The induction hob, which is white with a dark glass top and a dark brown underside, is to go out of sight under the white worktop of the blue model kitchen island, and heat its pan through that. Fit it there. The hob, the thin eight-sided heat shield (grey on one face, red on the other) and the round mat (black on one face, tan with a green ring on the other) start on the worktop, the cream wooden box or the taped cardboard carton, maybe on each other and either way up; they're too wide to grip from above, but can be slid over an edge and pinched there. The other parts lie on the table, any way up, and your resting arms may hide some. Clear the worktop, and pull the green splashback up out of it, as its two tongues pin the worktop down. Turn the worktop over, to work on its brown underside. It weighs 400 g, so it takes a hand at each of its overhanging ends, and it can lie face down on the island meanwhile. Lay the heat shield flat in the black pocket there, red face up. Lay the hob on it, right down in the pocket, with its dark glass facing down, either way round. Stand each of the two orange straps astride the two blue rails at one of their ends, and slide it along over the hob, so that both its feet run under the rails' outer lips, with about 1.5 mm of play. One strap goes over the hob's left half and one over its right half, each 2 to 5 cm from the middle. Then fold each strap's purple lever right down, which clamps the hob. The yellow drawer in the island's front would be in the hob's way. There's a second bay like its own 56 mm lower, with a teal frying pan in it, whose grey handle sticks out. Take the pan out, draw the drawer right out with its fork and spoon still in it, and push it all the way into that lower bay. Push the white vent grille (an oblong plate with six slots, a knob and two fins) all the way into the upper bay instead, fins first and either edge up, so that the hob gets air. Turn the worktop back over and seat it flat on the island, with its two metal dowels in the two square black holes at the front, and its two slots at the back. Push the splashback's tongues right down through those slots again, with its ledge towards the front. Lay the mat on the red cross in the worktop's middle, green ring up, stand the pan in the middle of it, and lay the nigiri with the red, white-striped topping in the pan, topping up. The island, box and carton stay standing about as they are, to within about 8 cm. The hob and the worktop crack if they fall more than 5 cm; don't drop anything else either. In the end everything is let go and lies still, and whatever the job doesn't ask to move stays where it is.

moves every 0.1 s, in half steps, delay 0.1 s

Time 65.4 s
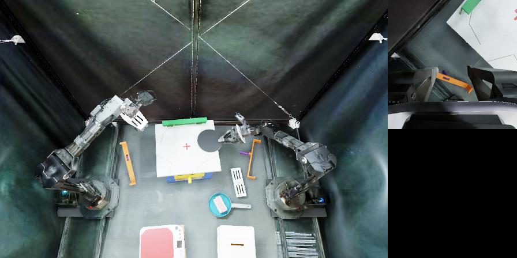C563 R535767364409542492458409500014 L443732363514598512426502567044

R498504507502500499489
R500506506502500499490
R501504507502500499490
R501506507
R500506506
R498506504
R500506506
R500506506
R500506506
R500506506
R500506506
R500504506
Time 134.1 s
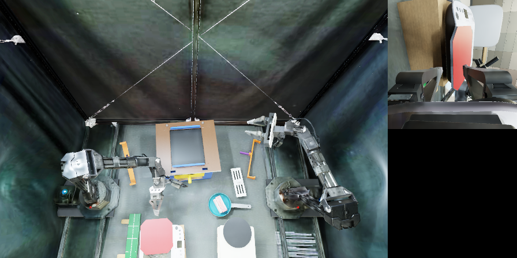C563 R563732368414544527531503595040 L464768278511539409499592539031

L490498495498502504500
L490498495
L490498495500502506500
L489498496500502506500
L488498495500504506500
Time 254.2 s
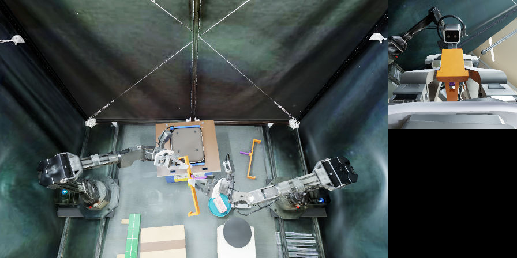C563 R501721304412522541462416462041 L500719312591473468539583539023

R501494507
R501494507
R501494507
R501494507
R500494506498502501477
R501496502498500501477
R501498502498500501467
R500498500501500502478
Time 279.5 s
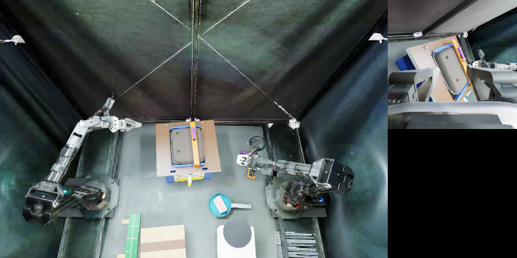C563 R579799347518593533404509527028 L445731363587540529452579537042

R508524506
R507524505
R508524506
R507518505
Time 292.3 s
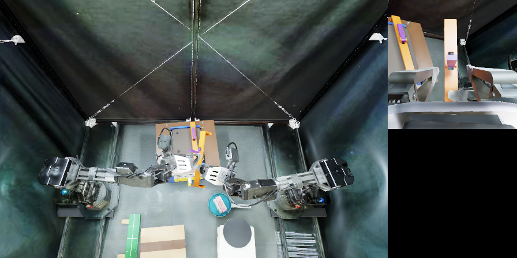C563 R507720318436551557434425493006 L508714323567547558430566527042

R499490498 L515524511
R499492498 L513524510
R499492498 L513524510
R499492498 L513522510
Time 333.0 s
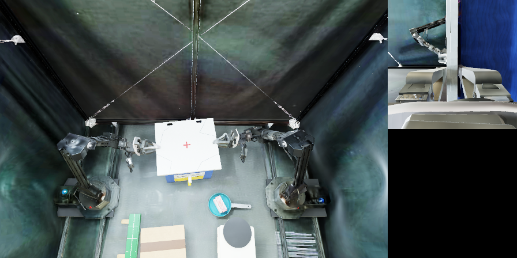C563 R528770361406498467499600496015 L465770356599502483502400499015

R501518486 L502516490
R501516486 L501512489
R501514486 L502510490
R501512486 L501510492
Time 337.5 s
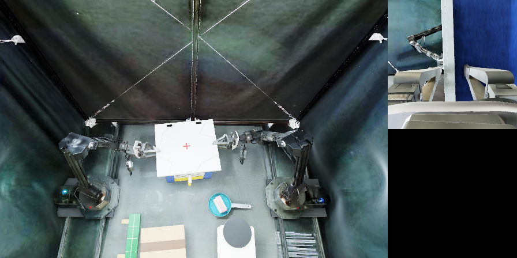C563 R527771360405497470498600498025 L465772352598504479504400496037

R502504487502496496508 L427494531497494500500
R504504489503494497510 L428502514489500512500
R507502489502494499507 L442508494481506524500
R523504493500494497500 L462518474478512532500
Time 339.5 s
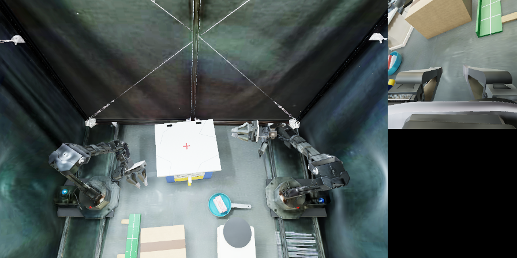C563 R550749367402520497520598494039 L444791313541551425586451514029

R534480497499520480500 L495522454480514535500
R534480497499520480500 L497522453482514537500
R534480500500520479500 L497520453482512537500
R534478503500520479500 L497518453482514537500
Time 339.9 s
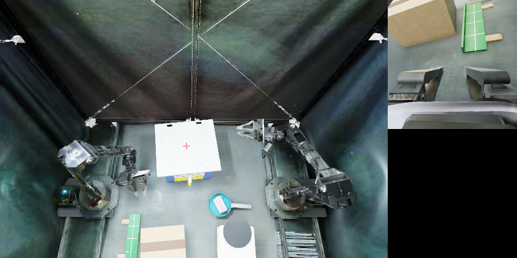C563 R555742366404528509527596490039 L442796302520550416596474508028

R531478505502520480500 L498518454480512535500
R524490506501514486500 L502510472487506525500
R519498507502512487500 L507508478490504516500
R518502508501510489500 L509508479492502515500
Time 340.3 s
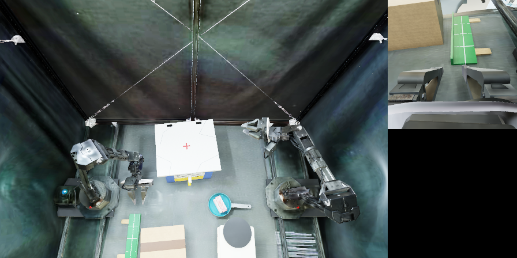C563 R559736366408535519533594487039 L440799294503545411600492500028

R518500508501510489500 L507510478492500515500
R516504510499508490500 L510508484493498511500
R513508510499506490500 L511506488495496507500
R511512509499504490500 L511506491497494503500
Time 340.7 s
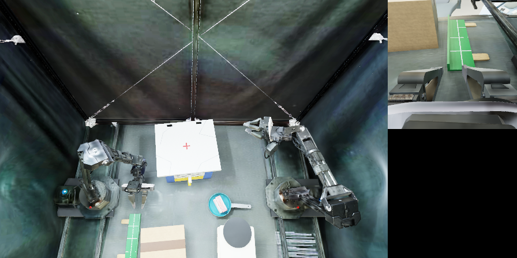C563 R561733366410537523534593486039 L439801289497542409600499496028

R509512508501504492500 L512504492498494501500
R509512508499504493500 L510504494498494501500
R508512509499504493500 L508504491497494503500
R509514511499504493500 L506504492497494503500
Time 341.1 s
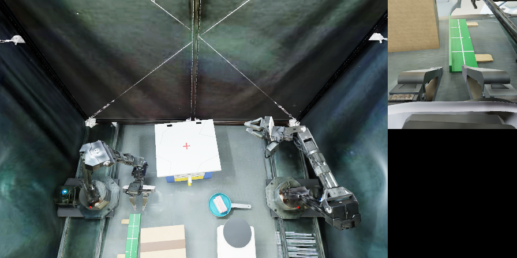C563 R562732366411538525535592485039 L440802287496543410600500496028

R509512511499504493500 L506504492496494501500
R508514509499502493500 L507502496497494500500
R508516509499502493500 L506500500497494500500
R506516510499502493500 L505498503498494501500
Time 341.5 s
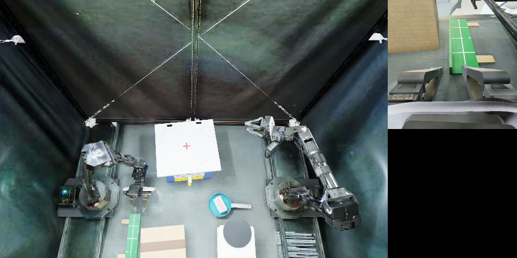C563 R562731366411539526536592485039 L440803286497542409600500496028

R505516509499502493500 L505498503497494503500
R505518509499502493500 L505498503497494503500
R504518507 L505498503497494503500
R504518507 L505498503497494503500
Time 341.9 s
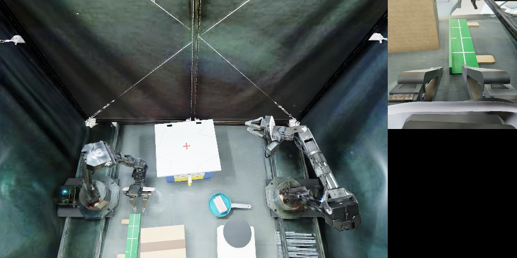C563 R563731366412539527536592485039 L440803286497542409600500496028

R504520507 L505496503497494503500
R504520507 L505496503497494503500
R504520507 L505498503498494501500
R504520507 L504498505
R504520507 L504498505
R504520507 L504498505
R502516506 L504498505
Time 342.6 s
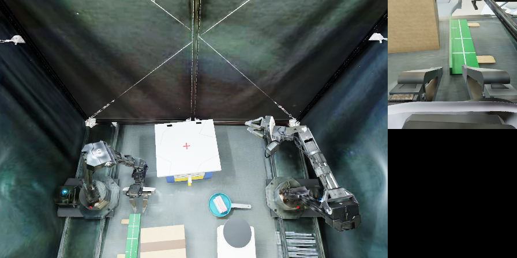C563 R563732367412540527537592485039 L440803286497542409600500496028

R501514504 L504498505
R500508500 L504498505
R500508500 L504498505
R500506500
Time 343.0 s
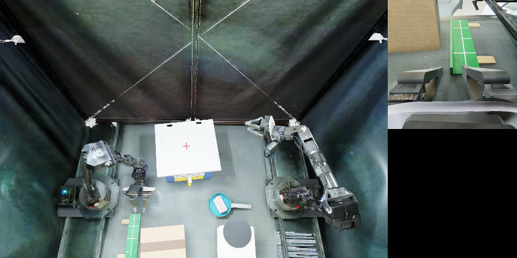C563 R563733367413541527538591485039 L440802286498542409600500497028

R500506500
R500506500
R500506500
R500506500
R500506500
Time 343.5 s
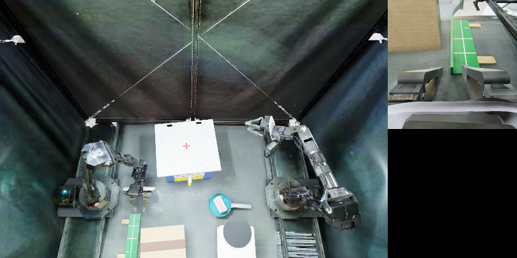C563 R563733367413541527538591485039 L441802286498541409600500498028

R500506500
R500506500
R500506500 L500506487
R500506500 L502510477
R500506500 L499514472
R500506500 L498512476
R500506500 L497510479
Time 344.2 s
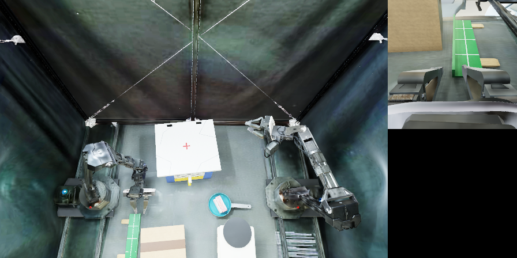C563 R563733367413541527538591485039 L441803284500541409600501500028

R500506500 L496510480
R500506500 L496510480
R500506500 L496510480
R500506500 L496510480
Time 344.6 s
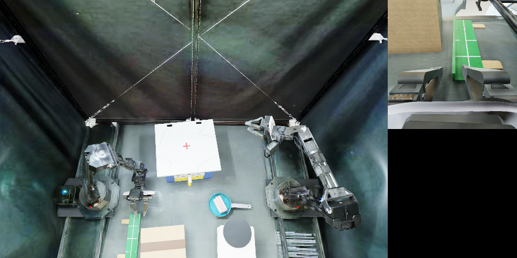C563 R563733367413541527538591485039 L441805281500541409600501500028

R500506500 L495508485
R500506500 L497506490
R500506500 L496504493
R500506500 L495504494
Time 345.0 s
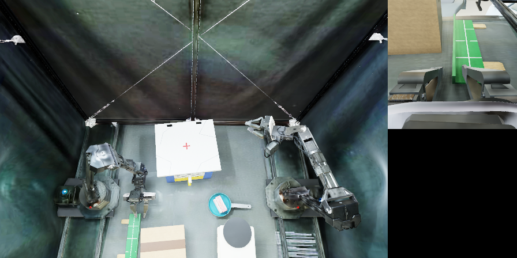C563 R563733367413541527538591485039 L441805280500541409600501500028

R500506500 L495504494
R500506500 L495504494
R500506500 L496502495
R500506500 L496502495
R500506500 L496502495499504498483
R498504501 L496502495499504498483
L495502494500504500480
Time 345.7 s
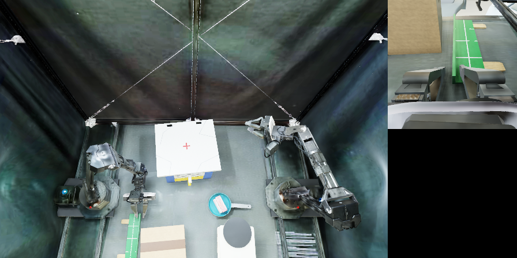C563 R563733367413541527538591485039 L441805279500541409600501500016

R500504500 L495502494500504500488
L496502495
L496502495
L495502497
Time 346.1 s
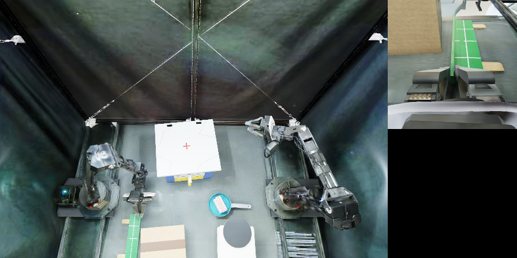C563 R563733367413541527539591485039 L441805279500541409600501500005

L495502497
L496502495
L496502495
L496502495
L496502495
L496502495
L496502495
L496502495
L497502497
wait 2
L497466500
L497432500
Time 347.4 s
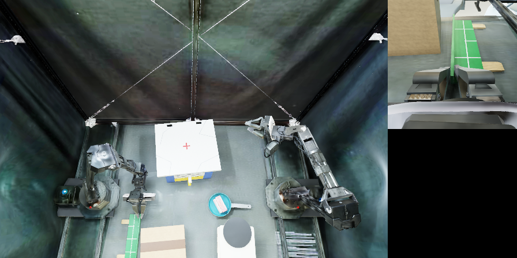C563 R563733367413541527539591485039 L441805279499541409600501499005

L498398513499494490496
L495384525499490480496
L498382547499480472496
L502382561501474467496
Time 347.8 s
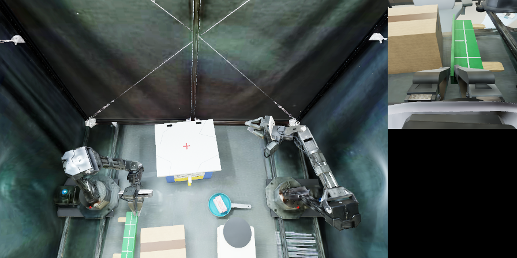C563 R563733367413541527539591485039 L440789281503541409600493501005

L509398569505470466496
L516412571511468467496
L526428573514466470496
L534434576516466470496
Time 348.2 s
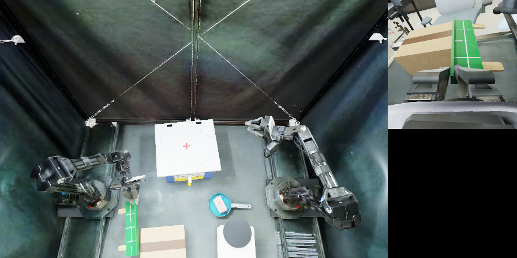C563 R563733367413541527539591485039 L441772291526542413595473515005

L538440578516464470496
L539444580519464470496
L541448581519464470496
L542450583522464471496
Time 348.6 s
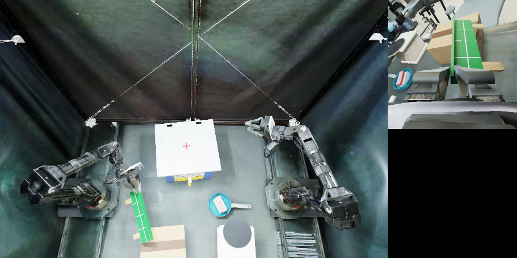C563 R563733367413541527539591485039 L446763303548544424585455528005

L543450584522462471496
L542450585522462471496
L540450587522462471496
L539450588522462471496
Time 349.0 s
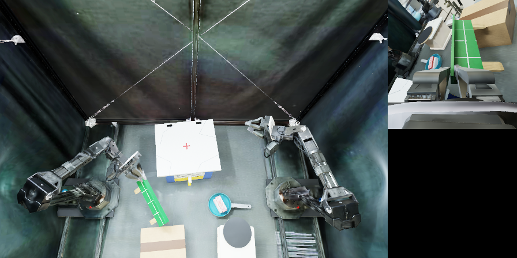C563 R563733367413541527539591485039 L452757314568544442570438536005

L537450589522462473496
L537450592522462473496
L535448594523462472496
L532450596523462472496
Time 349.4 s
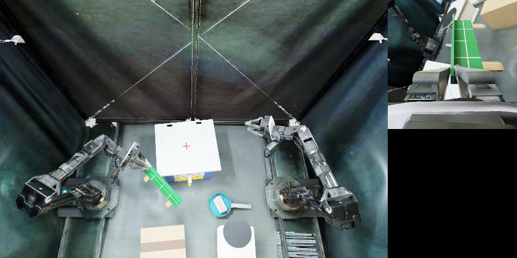C563 R563733367413541527539591485039 L458751327584539462553424538005

L531450597525460474496
L529450599523460475496
L519462571514472483496
L517462569514474483496
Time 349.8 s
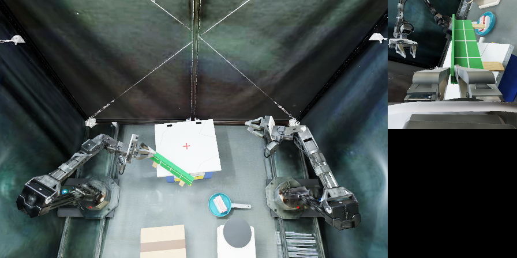C563 R563733367413541527539591485039 L462745340594531484535413534005

L519460584518470482496
L516468571514474485496
L516466571515474484496
L520464578520470483496
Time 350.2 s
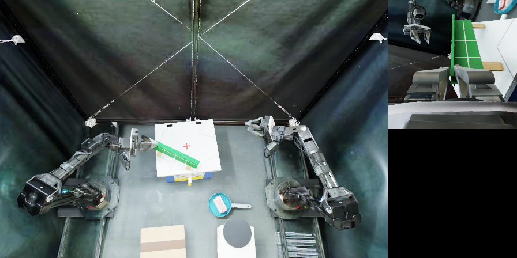C563 R563733367413541527539591485039 L464742350597525501524407529005

L516468565514476485496
L513468571512472487496
L514464580518468484496
L512468566512474487496
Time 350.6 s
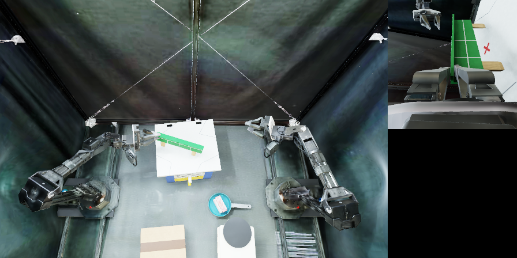C563 R563733367413541527539591485039 L466739360597518517515403520005

L511470572512472487496
L514466580520468486496
L509470566514474488496
L506474563511474488496
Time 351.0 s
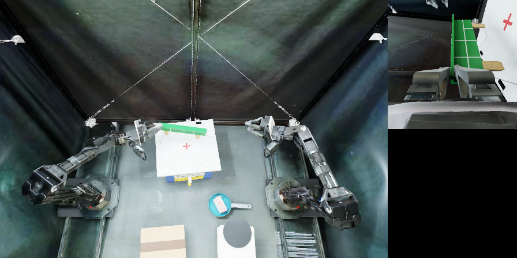C563 R563733367413541527539591485039 L468737371594511533508401511005

L505478561513474491496
L504480557511474491496
L502490546508480491496
L503498534505486490496
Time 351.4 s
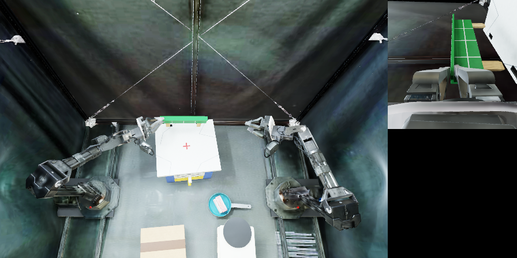C563 R563733367413541527539591485039 L469737379589506546506400503005

L502502530503488492496
L500502521502492493496
L500504513500496494496
L498506510499496496496
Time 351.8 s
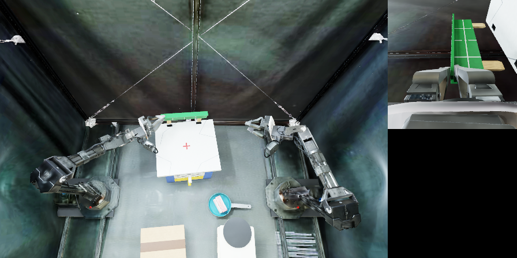C563 R563733367413541527539591485039 L470739382586503551504400500005

L498508507
L500508506
L498506504
L498500504
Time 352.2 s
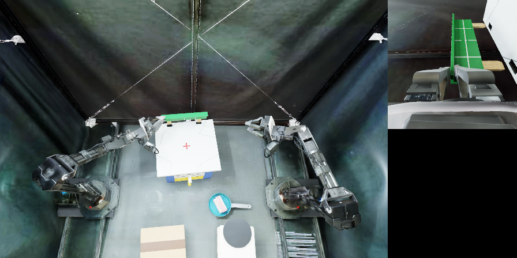C563 R563733367413541527539591485039 L470742382586503551504400500005

L498494507
L498492507
L498492507
L497490505
L497490505
L498490507
L498490507
L498490507
L498490507
L498490507
L498490507
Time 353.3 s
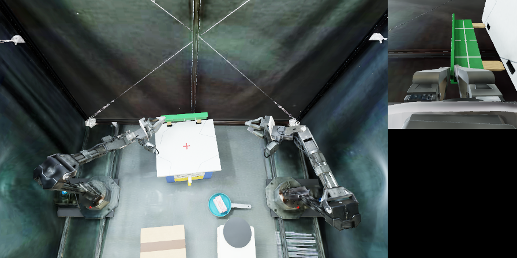C563 R563733367413541527539591485039 L470743382586503552504400500005

L498492504
L498492504
L498492504
L498492504
L498492504
L498492504
L498492504
L500492503
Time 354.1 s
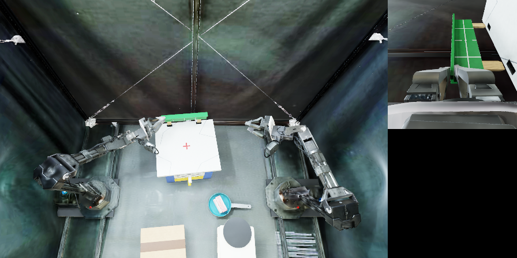C563 R563733367413541527539591485039 L470743383586503552503400501005

L500494503
L500496503
L498496501
L498496501
L498496501
L497506503500500497496
L495516504
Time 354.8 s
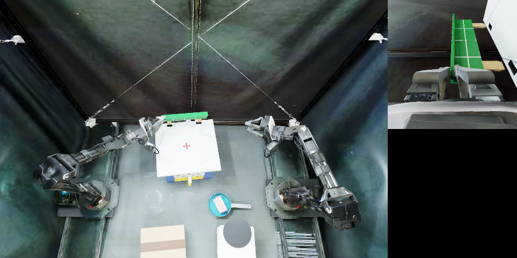C563 R563733367413541527539591485039 L470742383586502552502400500005

L494528505
L493534504497498500496
L494540502
L494538502
